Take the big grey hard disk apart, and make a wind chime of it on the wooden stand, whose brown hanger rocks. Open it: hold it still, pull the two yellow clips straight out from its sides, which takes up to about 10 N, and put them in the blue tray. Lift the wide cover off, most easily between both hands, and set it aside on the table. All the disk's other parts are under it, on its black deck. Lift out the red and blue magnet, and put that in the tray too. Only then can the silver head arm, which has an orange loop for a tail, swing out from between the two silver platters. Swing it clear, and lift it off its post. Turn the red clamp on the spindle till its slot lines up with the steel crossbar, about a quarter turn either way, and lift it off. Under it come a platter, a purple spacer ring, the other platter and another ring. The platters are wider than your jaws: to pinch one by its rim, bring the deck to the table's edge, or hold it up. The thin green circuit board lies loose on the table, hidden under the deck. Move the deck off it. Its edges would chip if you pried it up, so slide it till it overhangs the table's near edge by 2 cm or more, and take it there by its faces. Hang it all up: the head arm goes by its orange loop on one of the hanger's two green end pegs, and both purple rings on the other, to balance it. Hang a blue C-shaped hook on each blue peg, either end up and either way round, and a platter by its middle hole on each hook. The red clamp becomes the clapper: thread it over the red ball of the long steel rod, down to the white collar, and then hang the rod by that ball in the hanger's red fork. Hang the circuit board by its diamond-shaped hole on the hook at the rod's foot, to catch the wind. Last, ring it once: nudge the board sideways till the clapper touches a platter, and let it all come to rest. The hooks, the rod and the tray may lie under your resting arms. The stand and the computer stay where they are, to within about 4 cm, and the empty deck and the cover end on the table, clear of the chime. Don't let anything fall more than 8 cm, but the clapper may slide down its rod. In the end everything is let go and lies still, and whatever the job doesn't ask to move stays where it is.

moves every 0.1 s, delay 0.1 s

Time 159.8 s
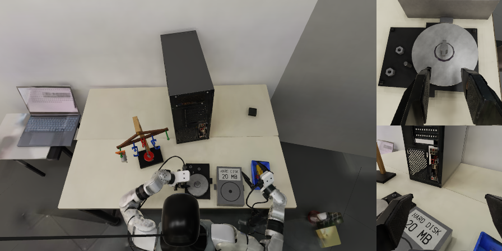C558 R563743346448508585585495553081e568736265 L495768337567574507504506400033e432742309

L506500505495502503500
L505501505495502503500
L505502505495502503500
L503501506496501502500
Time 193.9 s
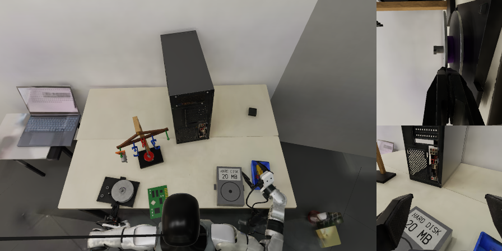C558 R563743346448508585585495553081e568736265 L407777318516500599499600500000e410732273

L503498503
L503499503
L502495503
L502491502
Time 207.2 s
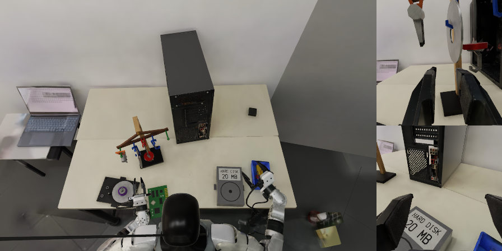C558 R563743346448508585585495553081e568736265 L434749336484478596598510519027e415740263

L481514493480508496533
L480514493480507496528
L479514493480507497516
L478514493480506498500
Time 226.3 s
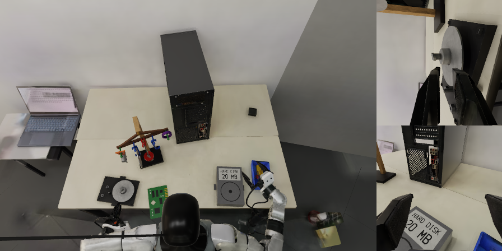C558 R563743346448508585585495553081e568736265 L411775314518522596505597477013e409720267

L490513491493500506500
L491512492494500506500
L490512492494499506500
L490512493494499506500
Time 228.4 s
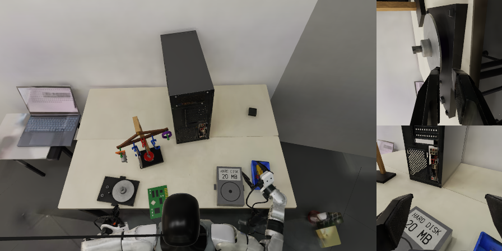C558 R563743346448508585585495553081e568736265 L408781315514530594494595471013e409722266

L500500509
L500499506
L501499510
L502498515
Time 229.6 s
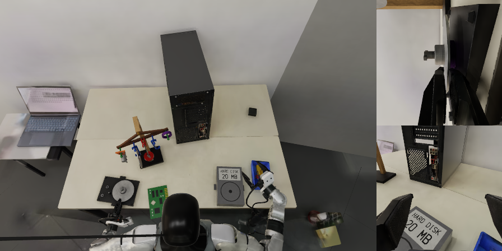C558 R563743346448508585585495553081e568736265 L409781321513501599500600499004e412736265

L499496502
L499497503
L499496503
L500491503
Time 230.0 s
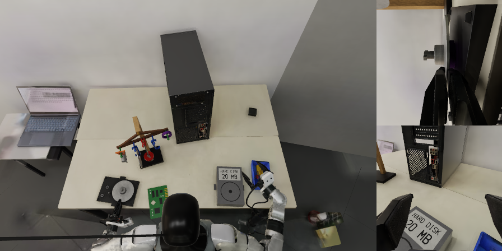C558 R563743346448508585585495553081e568736265 L409781321514500599500600501003e413737265

L500486502
L500483502
L499484503
L499484503
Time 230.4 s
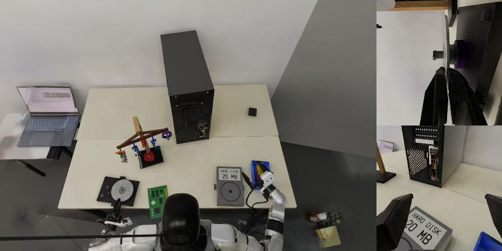C558 R563743346448508585585495553081e568736265 L409777321515499599498600501003e411733264

L499484503
L500483503e498487494
L500483503e499487494
L500487504
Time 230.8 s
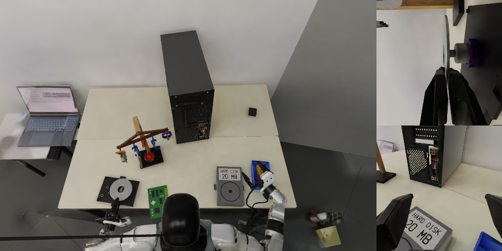C558 R563743346448508585585495553081e568736265 L408772320513500599499600500003e411729264

L501492505
L500497503
L500498502
L500498501
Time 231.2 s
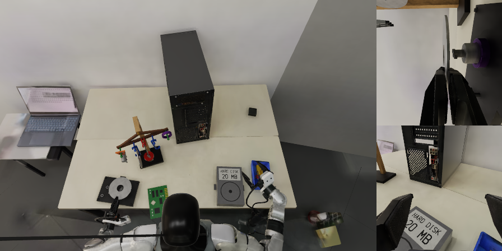C558 R563743346448508585585495553081e568736265 L409770321514498599499600502003e410727263

L500498501
hold
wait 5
L506489498500501497498
L513477496501502493498
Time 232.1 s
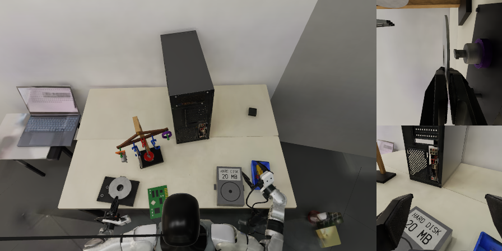C558 R563743346448508585585495553081e568736265 L409769321514499599499600501003e410725264

L525469493502503486498
L534469492504502480498
L535473492504502478498e501483502
L533476492504502477498e501489497
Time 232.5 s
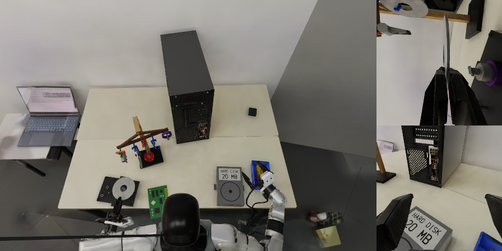C558 R563743346448508585585495553081e568736265 L418760317516496599518598501003e410716266

L529479493504503477498
L530481495504505477498
L527486494502505477498
L525490493501505477498e502507481
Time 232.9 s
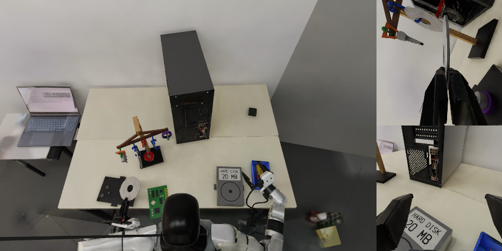C558 R563743346448508585585495553081e568736265 L427753316517488598543590503003e410715264

L522494494500505477498e504512475
L521495495501505477498
L521496499501507478498
L520499499500506477498
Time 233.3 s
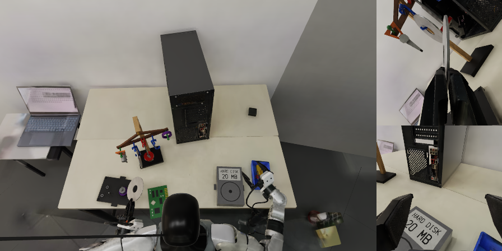C558 R563743346448508585585495553081e568736265 L433751315517482597565576503003e411719258

L518501501499506477498e505521486
L517501502499505477498e506523487
L516499506500504477498
L518497509501504477498
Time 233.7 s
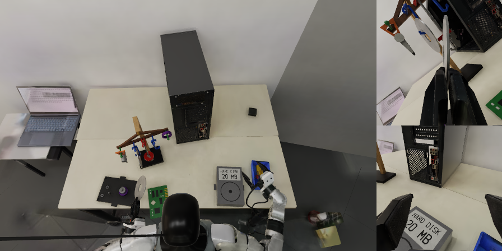C558 R563743346448508585585495553081e568736265 L438751316517477596581559500003e412726255

L519496512501503477498
L521494515502503477498
L525487519503503477498
L528483522504502477498
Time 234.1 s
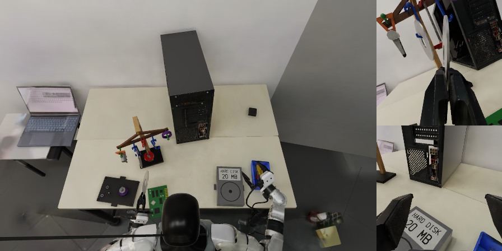C558 R563743346448508585585495553081e568736265 L445749323512469594594533499003e415736256

L521487515503502484498
L524482518504501485498
L531474524506501484498
L539463531509500482498
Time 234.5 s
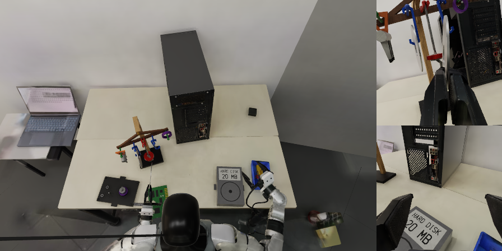C558 R563743346448508585585495553081e568736265 L453743331504461592599513501003e420747261

L540462531508500485498
L527475518505500492498
L515489506502501497498e514512508
L506496498
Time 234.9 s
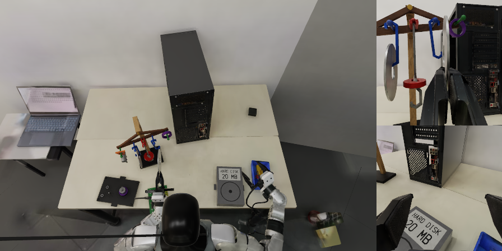C558 R563743346448508585585495553081e568736265 L462735339497457590600501504003e428758270

L504493497503502499498
L504492497503502500498
L504491497503502499498
L503492497503501499498
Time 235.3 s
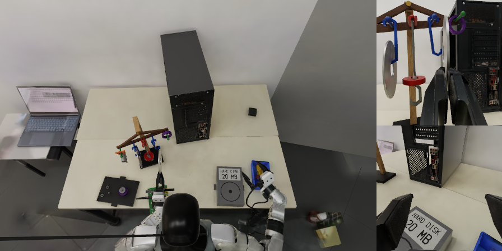C558 R563743346448508585585495553081e568736265 L463735339497456590600500503003e428758269

L502495498
L502497499
L501498500
hold
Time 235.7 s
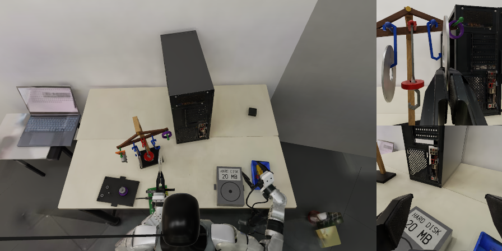C558 R563743346448508585585495553081e568736265 L463733339498455589600500503003e429759269

hold
hold
L502499507
L504496515
L502499523
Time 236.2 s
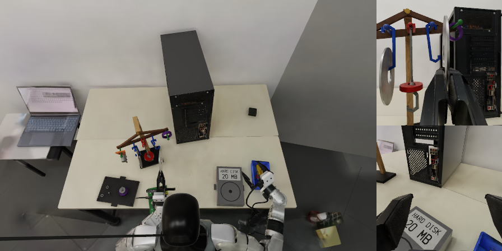C558 R563743346448508585585495553081e568736265 L465731341498453588600500502003e430759272

L499504526
L497506527
L497505528
L496504528
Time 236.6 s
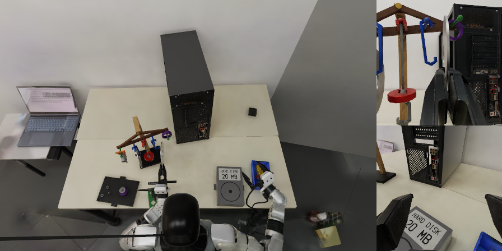C558 R563743346448508585585495553081e568736265 L465732349499454589600501502003e432760278

L496503528
L496503519
L496503510
L493502503
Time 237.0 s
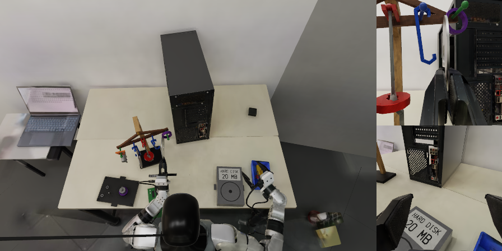C558 R563743346448508585585495553081e568736265 L465733356499455589600501502003e433760283

L490501501
L487501500
L486502499
L486502499
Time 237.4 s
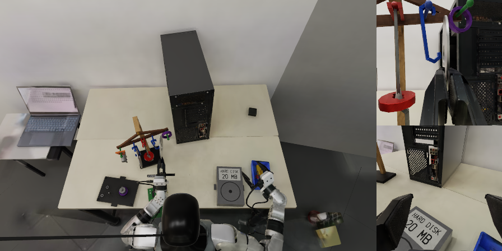C558 R563743346448508585585495553081e568736265 L462733356499455589600501502003e431760282

L486501499
L489500500
L493500501
L496503502
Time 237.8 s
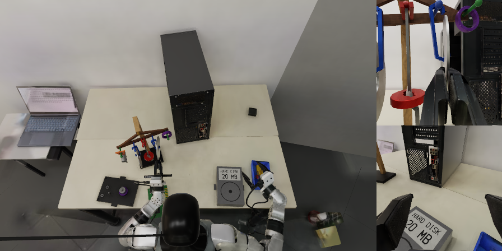C558 R563743346448508585585495553081e568736265 L460733355499454589600501502003e430759280

L496507502
L496509502
L497509501
L498509500
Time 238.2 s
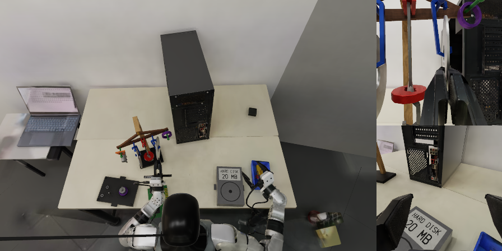C558 R563743346448508585585495553081e568736265 L459735355498455589600500502003e430759280

L498508500
L498506501
L498503501
L498502500
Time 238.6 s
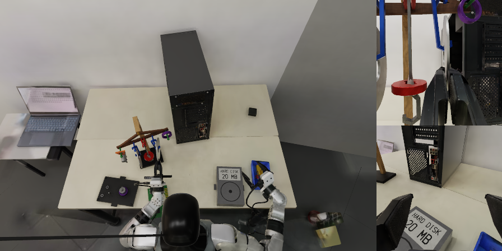C558 R563743346448508585585495553081e568736265 L459737355498455589600500502003e431760280

hold
hold
hold
hold
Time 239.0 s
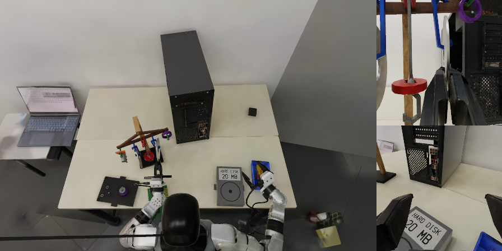C558 R563743346448508585585495553081e568736265 L459738355498455589600500502003e431760280

hold
hold
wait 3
L500500500500500499520
L500500500500500499520
